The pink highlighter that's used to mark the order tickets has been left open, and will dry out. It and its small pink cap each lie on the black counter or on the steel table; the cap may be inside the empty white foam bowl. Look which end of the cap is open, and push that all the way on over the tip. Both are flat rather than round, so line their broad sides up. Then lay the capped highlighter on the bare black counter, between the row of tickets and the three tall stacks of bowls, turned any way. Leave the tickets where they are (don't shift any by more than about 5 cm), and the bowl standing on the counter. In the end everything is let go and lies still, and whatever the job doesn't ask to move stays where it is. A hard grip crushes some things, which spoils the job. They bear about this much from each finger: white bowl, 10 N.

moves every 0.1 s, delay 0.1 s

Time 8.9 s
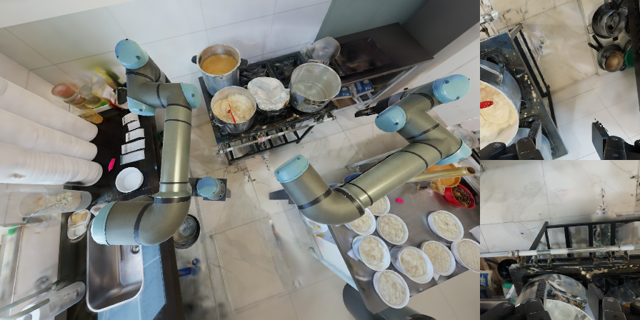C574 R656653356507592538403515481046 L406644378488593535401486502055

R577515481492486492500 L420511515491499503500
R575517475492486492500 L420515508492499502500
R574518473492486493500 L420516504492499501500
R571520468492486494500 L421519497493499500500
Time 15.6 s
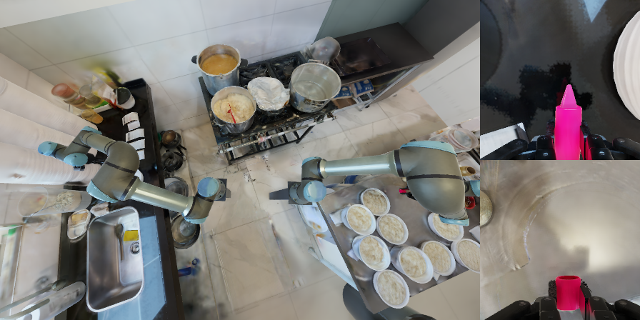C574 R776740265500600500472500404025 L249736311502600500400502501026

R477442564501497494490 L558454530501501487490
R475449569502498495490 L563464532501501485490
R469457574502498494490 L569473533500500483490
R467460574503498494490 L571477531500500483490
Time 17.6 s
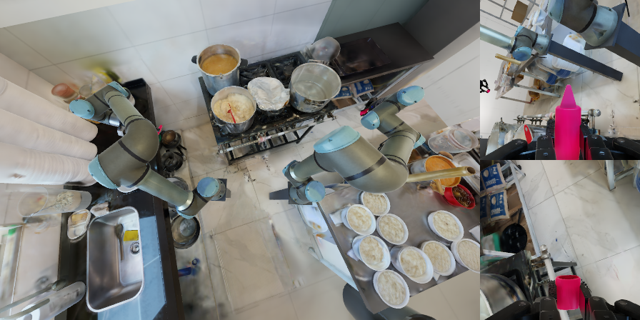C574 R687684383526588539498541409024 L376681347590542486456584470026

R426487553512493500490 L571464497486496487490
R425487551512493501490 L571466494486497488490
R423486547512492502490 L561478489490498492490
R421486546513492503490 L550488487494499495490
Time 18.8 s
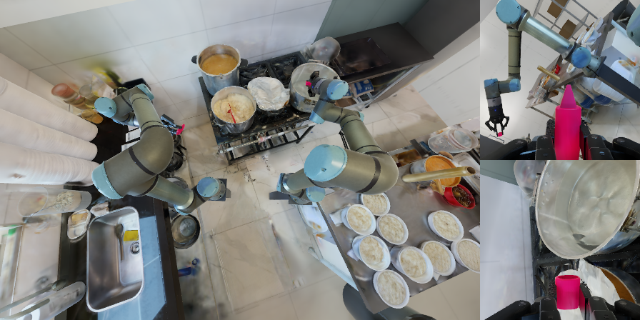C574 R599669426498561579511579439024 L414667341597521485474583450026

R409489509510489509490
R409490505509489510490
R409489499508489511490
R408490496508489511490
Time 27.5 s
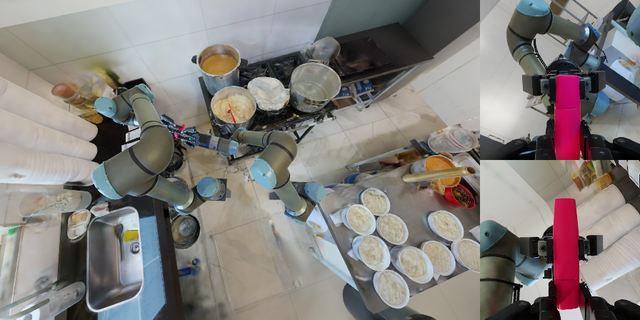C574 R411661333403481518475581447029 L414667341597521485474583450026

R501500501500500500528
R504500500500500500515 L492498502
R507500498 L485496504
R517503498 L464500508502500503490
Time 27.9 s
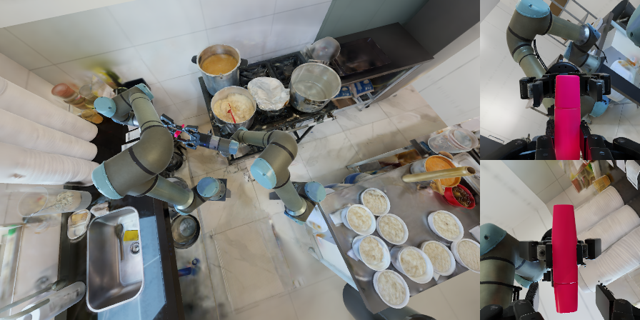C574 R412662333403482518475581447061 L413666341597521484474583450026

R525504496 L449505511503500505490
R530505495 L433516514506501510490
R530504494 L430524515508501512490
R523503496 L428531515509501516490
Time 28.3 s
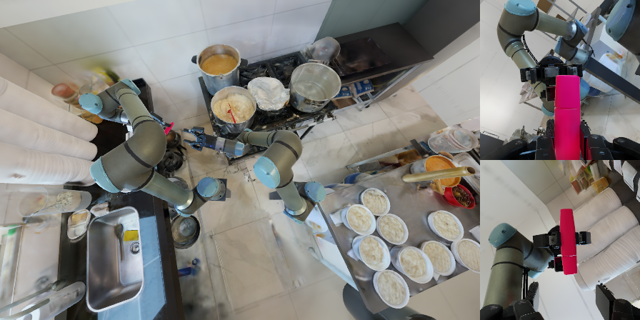C574 R421663331403482518475581447061 L394669345594529485467583455026

R516502497 L428533514508500516490
R506501499 L428534512507500517490
R503500499 L427534511507500517490
L427533510507499518490
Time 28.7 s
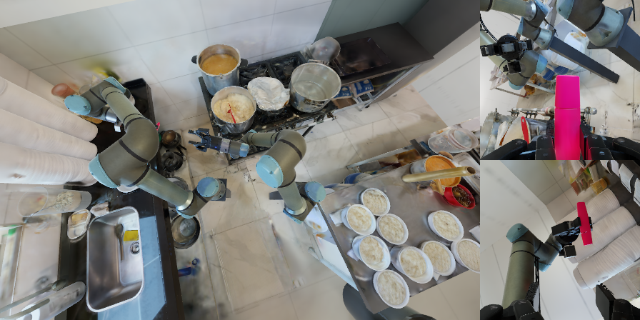C574 R426664330403482518475581447061 L368681350586550489450578464026

L427531509507499518490
L425529507506498518490
L425528506505498518490
L423526504504497519490
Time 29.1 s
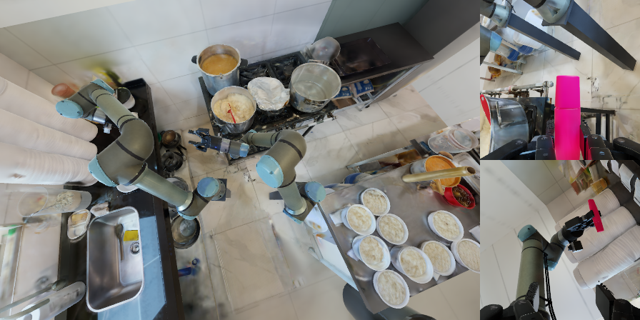C574 R426664330403482518475581447061 L341691353572569495433568469026

L423525503504497519490
L422522500504496519490
L422521498504496518490
L422517496503495518490
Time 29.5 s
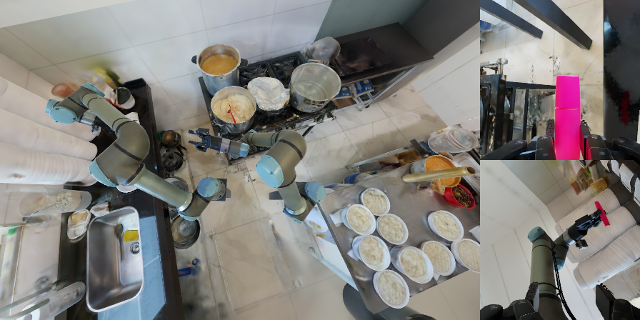C574 R426664330403482518475581447061 L313700354553585502420551470026

L421516494503495518490
L421514491502494519490
L421513489502494519490
L422512487502494519490
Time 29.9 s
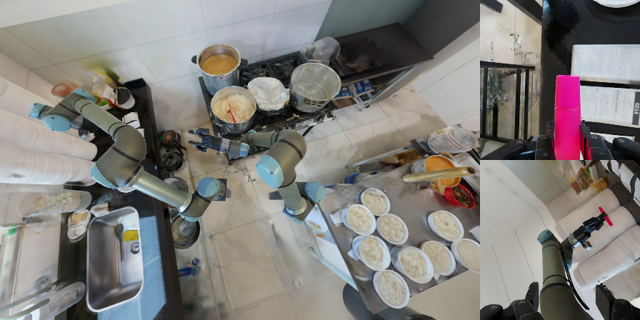C574 R426664330403482518475581447061 L284705352532595508412532466026

L422512485502494518490
L422515483502493518490
L423517482502492517490
L430531485501493515490
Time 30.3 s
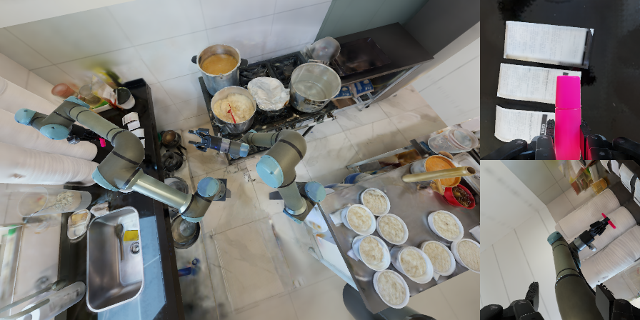C574 R426664330403482518475581447061 L255709347508599512410512459026

L437542488501494512490
L456561496500497507490
L470570501
L486567504
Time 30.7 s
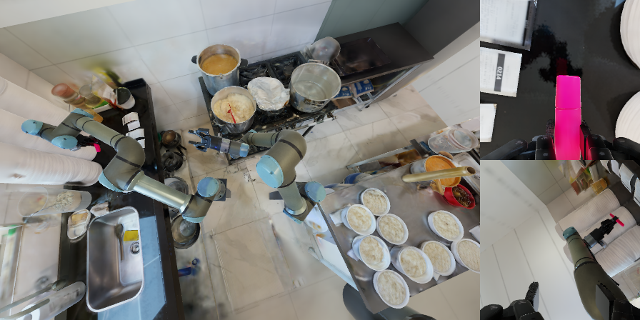C574 R426664330403482518475581447061 L235725343493599513411500453026

L493557502
L498537500
L500526499
L500515499
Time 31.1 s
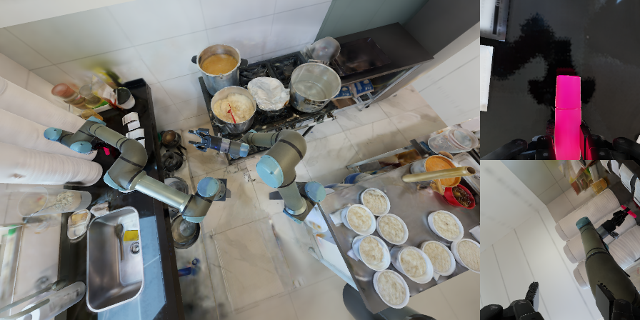C574 R426664330403482518475581447061 L232743344493599513411500454026

L500514499
L500509499
L500506499
L501503499
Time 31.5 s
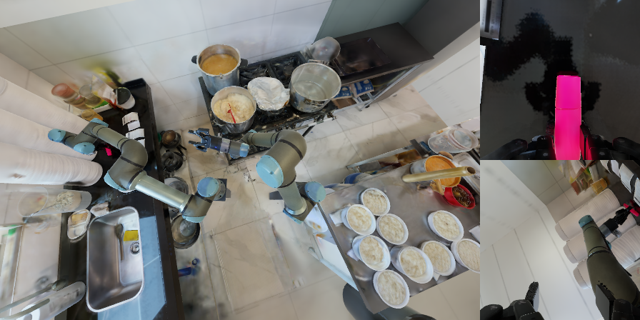C574 R426664330403482518475581447061 L232747344493599513411500454026

hold
hold
hold
hold
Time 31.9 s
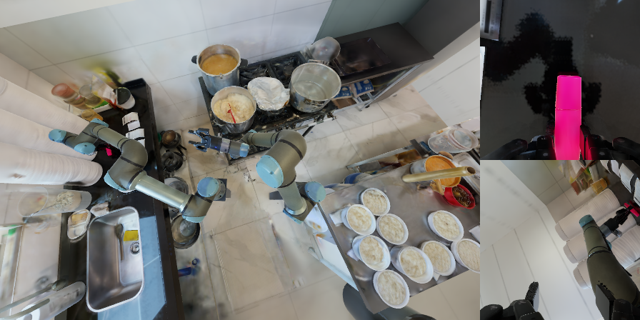C574 R426664330403482518475581447061 L232747344493599513411500454026

L500500500500500500527
L500500500500500500527
L500500500500500500527
L500500500500500500520
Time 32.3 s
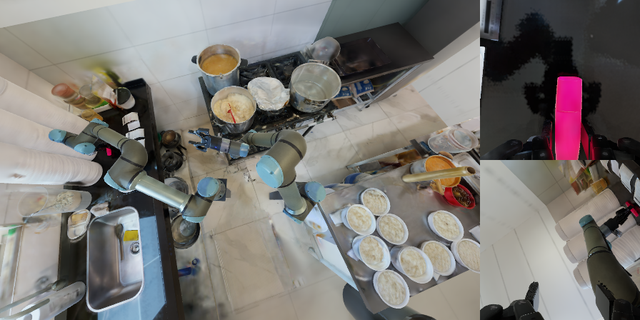C574 R426664330403482518475581447061 L232747344493599513411500454039

L499492500500500499508
L499485500
L501464500
L504451499
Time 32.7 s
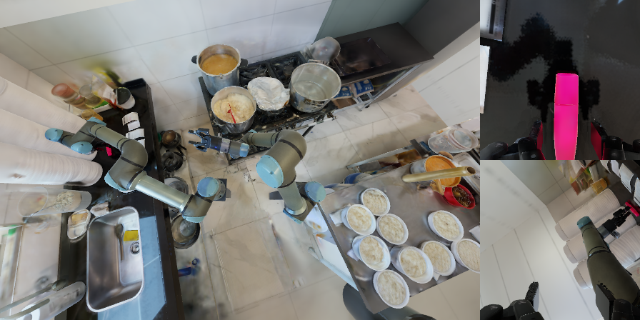C574 R426664330403482518475581447061 L232744344494599513412501453053

L508436497
L512437496
L512453496
L509468498
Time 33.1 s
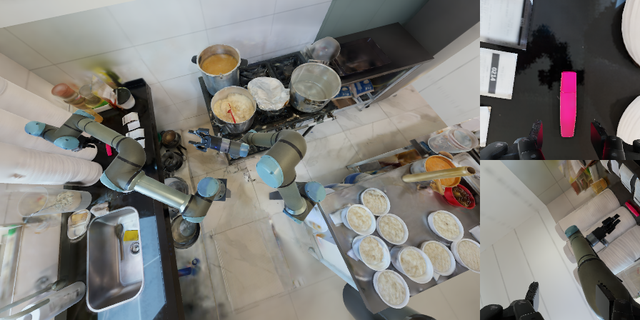C574 R426664330403482518475581447061 L235723343494599513412501453053

L504487500
L502494501
L500499502
L501501502
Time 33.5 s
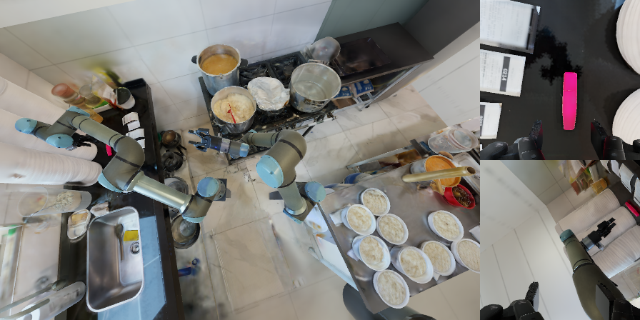C574 R426664330403482518475581447061 L237717342494599513412501453053

L501501502
hold
hold
hold
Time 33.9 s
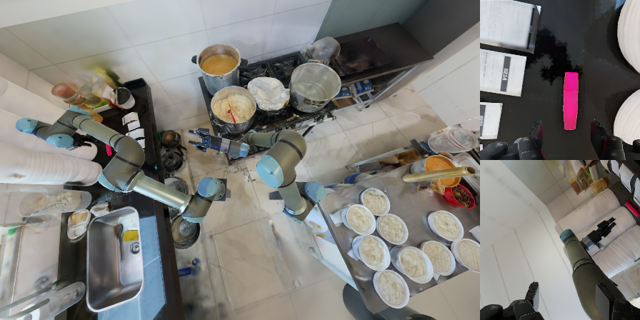C574 R426664330403482518475581447061 L237717342494599513411501453053

hold
hold
hold
hold
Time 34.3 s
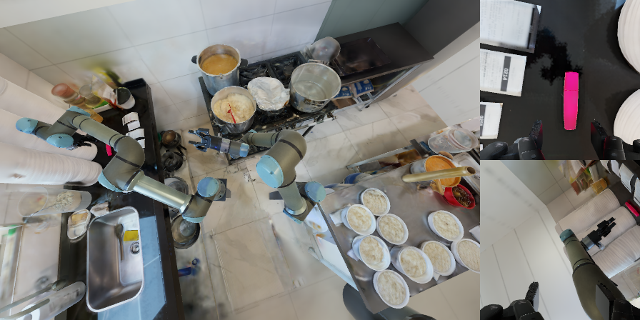C574 R426664330403482518475581447061 L237717342494599513411501454053

hold
hold
hold
hold
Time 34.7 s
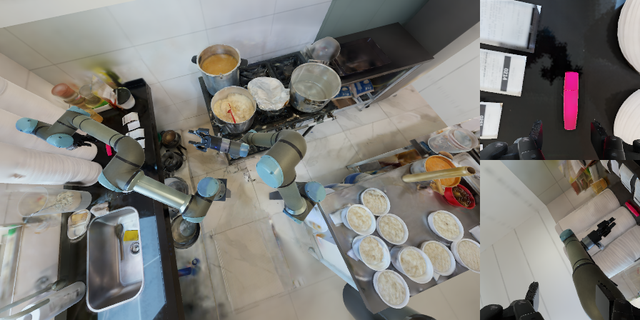C574 R426664330403482518475581447061 L237717342494599513411501454053

hold
hold
hold
hold
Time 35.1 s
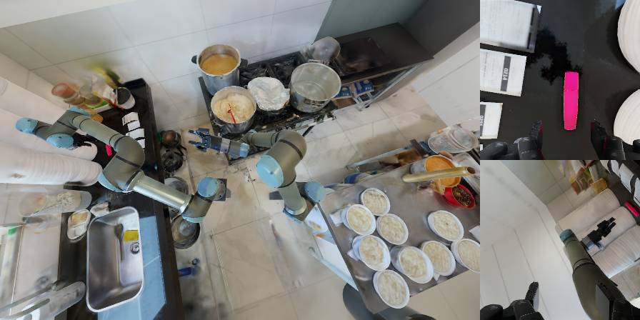C574 R426664330403482518475581447061 L237717342494599513411501454053

done
